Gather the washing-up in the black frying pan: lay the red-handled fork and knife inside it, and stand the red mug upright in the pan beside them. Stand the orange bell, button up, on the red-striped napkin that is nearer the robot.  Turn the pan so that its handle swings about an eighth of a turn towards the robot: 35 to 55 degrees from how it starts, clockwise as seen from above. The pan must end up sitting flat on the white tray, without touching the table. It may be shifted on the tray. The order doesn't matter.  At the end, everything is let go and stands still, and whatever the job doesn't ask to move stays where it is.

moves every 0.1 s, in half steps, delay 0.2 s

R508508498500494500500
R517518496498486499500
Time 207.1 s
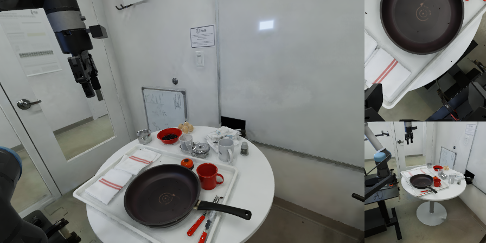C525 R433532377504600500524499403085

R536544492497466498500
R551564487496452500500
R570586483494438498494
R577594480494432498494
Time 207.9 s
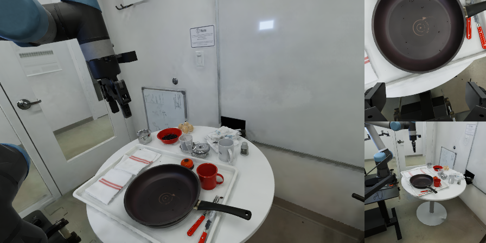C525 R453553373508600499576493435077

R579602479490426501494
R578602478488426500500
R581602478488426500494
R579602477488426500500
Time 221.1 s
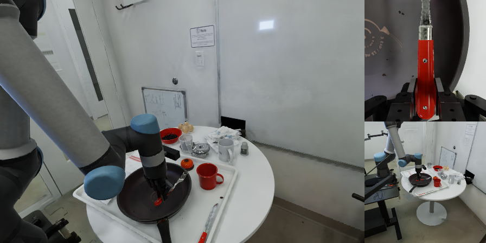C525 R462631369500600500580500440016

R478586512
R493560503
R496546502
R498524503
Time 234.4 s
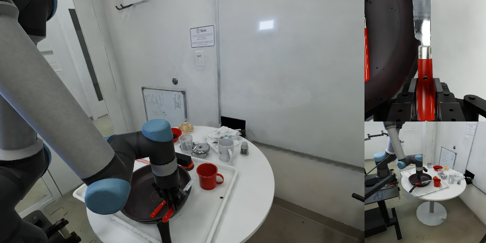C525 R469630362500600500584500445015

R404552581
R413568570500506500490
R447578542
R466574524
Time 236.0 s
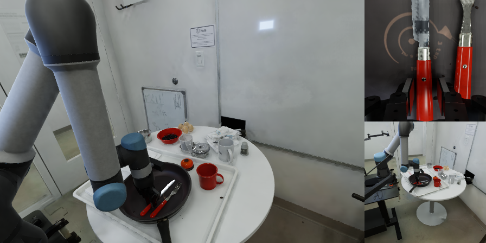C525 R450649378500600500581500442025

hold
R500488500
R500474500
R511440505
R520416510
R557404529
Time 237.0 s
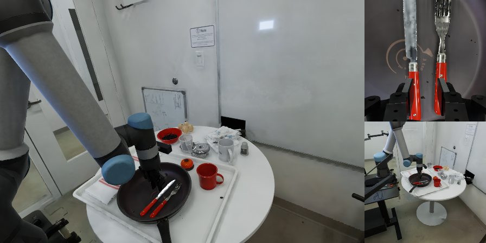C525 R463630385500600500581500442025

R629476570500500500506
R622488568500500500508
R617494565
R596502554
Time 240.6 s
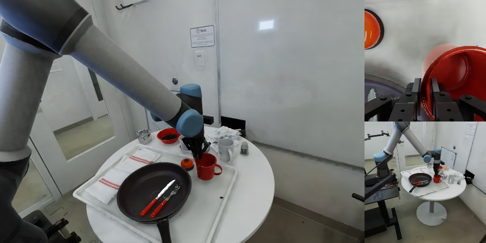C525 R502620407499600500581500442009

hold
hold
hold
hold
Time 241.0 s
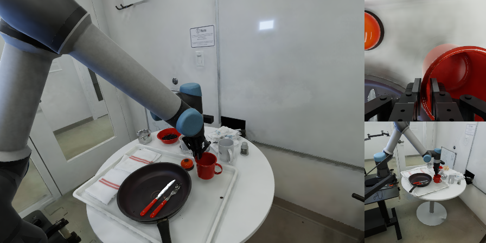C525 R502619407500600500581500442009

R493488500
R488476500
R447472497
R412476496
R366488495
R354496495
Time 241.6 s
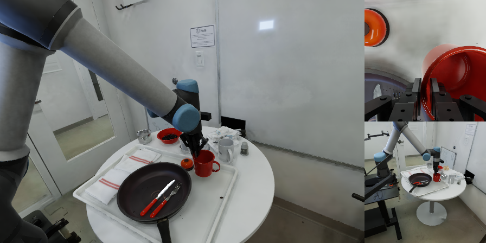C525 R494615407500600500581500442009

R341508494
R343512493
R345520494
R345526494
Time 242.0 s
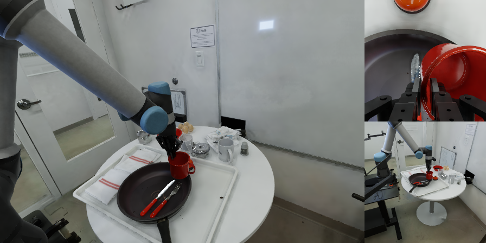C525 R468615406500600500581500442009

R357542494
R368556495
R411568495
R444574495
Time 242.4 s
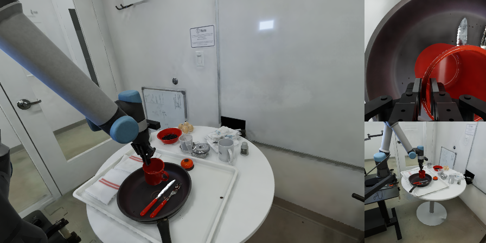C525 R440623405500600500581500442008

R479562496
R489550495
R496530495
R494522494
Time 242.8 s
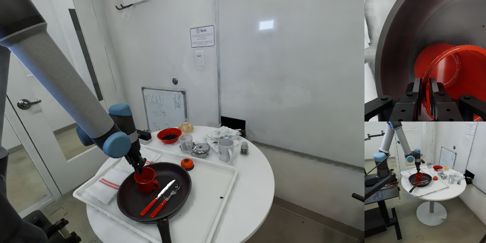C525 R435631405501600501581500442009

R494512494499500502523
R494510494499500502523
R494508494499500502523
R497508493498500503514
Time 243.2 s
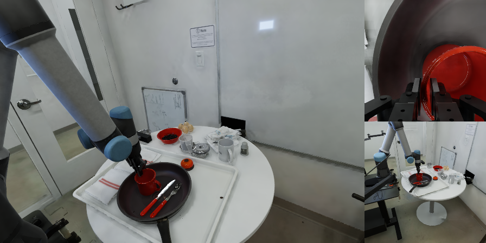C525 R435633405501600501581500442019

R497508493
R498506496
hold
hold
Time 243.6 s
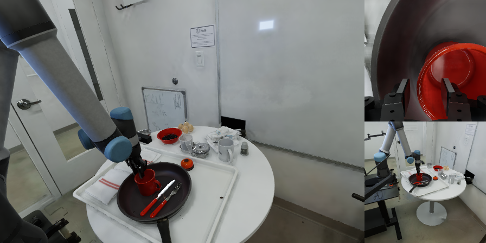C525 R435634405500600500581500442032

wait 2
R500486500
R500472500
R510448506
R521438511
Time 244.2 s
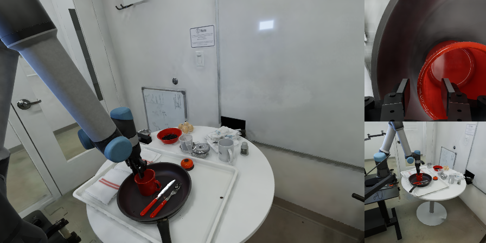C525 R435632404499600500581501442032

R563448535501500498513
R598468555501500498513
R631490574501500498524
R637498575501500498513
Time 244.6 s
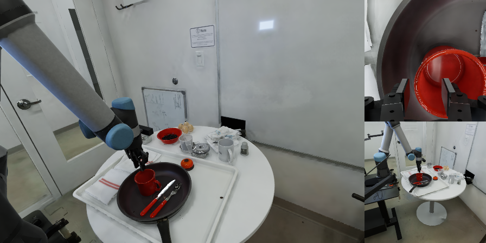C525 R443624409499600500581501442045

R642512576501500498524
R640518575500500500513
R633534570500500500523
R625546568500500500511
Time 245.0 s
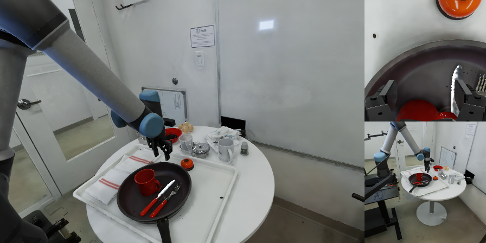C525 R467626423500600500581500442069

R594560550500500500515
R569566537498500499505
R534556517
R519540507
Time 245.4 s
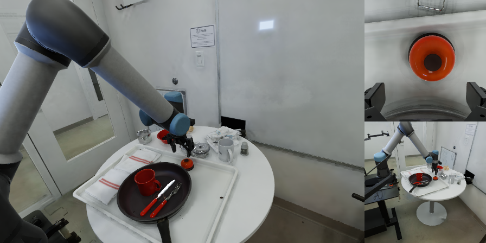C525 R485635433499600500582500442085

R504518500
R504506500
R504500500
R504498500
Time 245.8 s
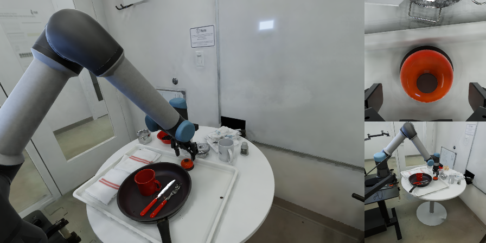C525 R487640434500600499582500442085

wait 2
R503514499
R503530499
R501546498
R500552500
R500538500
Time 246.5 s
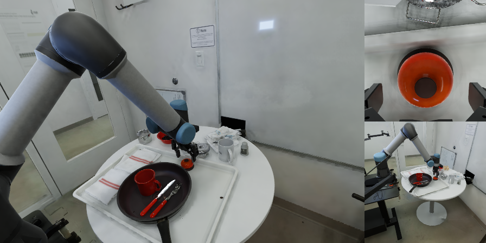C525 R488645434500600499581500442085

R500524500
R500506500500500500460
R500504500500500500460
R500500500500500500460
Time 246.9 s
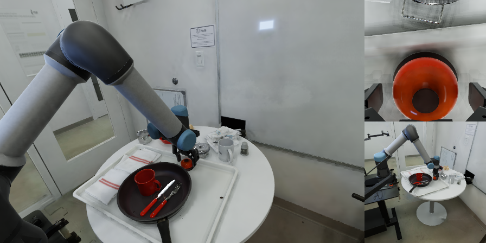C525 R487650434500600499581500442084

R500500500500500500460
R498494499500500500460
R500494500500500500460
R498478499500500500460
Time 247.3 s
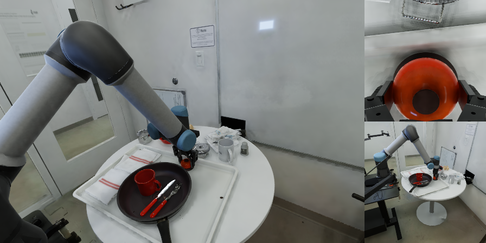C525 R488650434500600500581500442062

R500466500
R500436500
R500418500
R500424500
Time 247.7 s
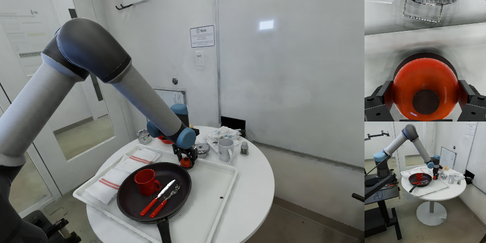C525 R487645434500600499581500442062

R500446500
R500474500
R498484499
R498492499
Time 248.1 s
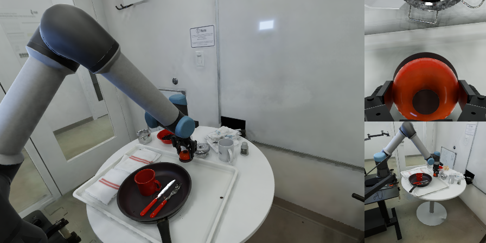C525 R488635434500600499581500442062

R500492500
R500494500
R500494500
R500494500
R500496500
hold
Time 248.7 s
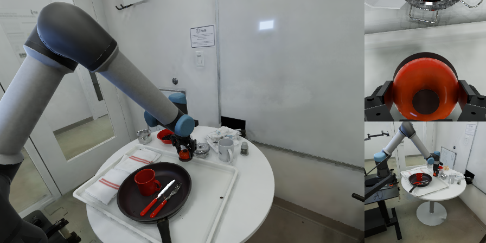C525 R487635434500600499581500442062

hold
hold
R496488500
R489476498
R454460487
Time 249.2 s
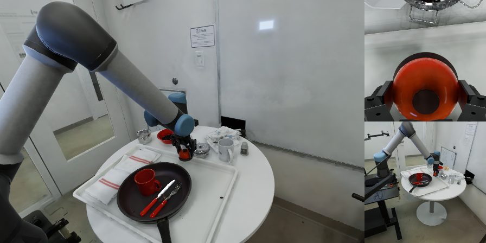C525 R487634434500600500581500442062

R420456480
R377462469
R362470467
R348482463
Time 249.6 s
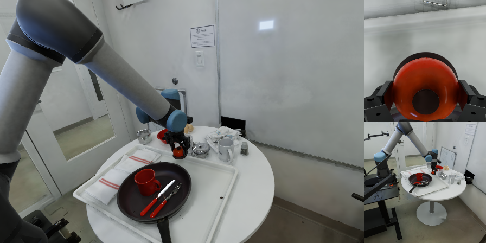C525 R476627430500600499581500442062

R348488463
R348496463
R348498463
R348502463
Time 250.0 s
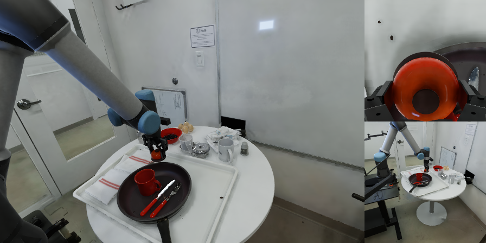C525 R449625423500600499581500442062

R348506463
R348518463
R350526464
R365548466
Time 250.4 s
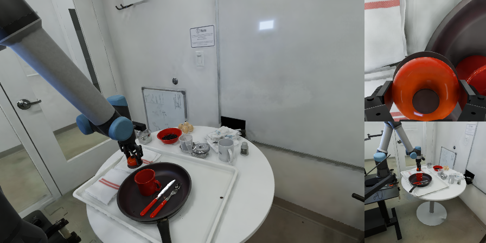C525 R422626416500600500581500442062

R377562469
R420576477
R450578485
R483564494
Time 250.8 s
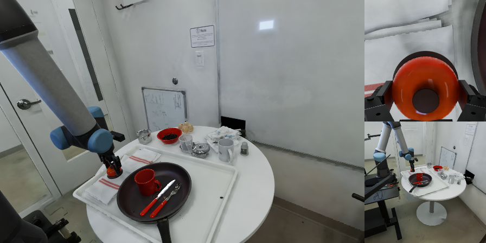C525 R400636411500600500581500442062

R489550495
R495528497
R497520498
R497510501500500500523
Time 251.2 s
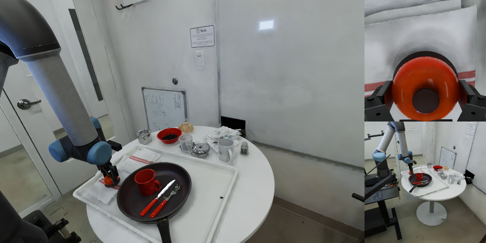C525 R398644410500600500581500442062

R497508501499500502523
R497506501499500502523
R497504498499500502517
R498504499
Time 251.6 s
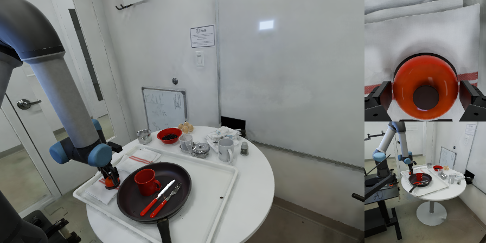C525 R398645410500600500581500442080

R498504499
hold
hold
hold
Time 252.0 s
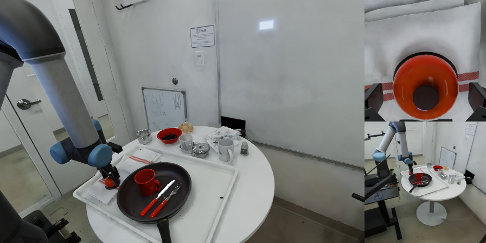C525 R398645410500600500581500442085

R498488499
R500476500
R500442500
R500418500
R500388500
